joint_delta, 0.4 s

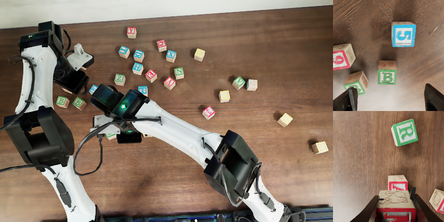R joints 54 128 114 -66 -3 -38, 280 152 102, 6 20 -98, 100 3 6, 30. L joints 8 130 119 -79 0 42, 435 317 101, -1 -1 -100, -52 -85 1, 65. Camera 47 15 902, 34 2 -94, -5 -100 -4

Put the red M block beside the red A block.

R516603589502493526470 L500500500500500500501
